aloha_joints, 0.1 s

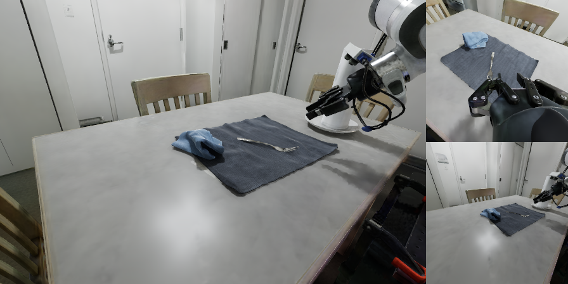R joints 29 5 -50 -156 114 141 21, 446 -90 120, 67 31 -68, 49 -87 8, 49. Camera 188 516 310, 67 -58 -46, -64 -77 5
[0.514, 0.090, -0.878, -2.717, 1.982, 2.461, 0.367, 0.56]

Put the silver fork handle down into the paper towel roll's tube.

[0.531, 0.163, -0.846, -2.769, 2.144, 2.386, 0.344, 0.55]
